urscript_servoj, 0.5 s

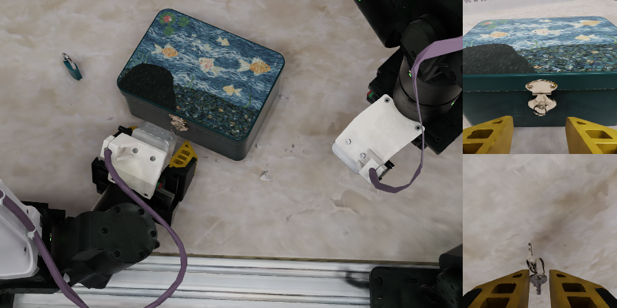R joints 30 70 49 -66 11 -105, 184 -240 103, 14 -15 -98, 71 70 -1, 12. L joints -85 107 14 63 -58 -24, 171 39 45, 89 -36 -27, -39 -92 -4, 36. Camera -104 -49 709, 37 1 -93, 4 -100 0
servoj([0.5202, 1.2229, 0.8484, -1.1484, 0.1979, -1.8371]) # right
rq_move(222) # right
servoj([-1.4755, 1.8705, 0.2362, 1.0940, -1.0100, -0.4246]) # left
rq_move(155) # left

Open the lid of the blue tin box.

rq_move(255) # right
servoj([-1.4712, 1.8733, 0.2404, 1.1151, -1.0114, -0.4244]) # left
rq_move(150) # left
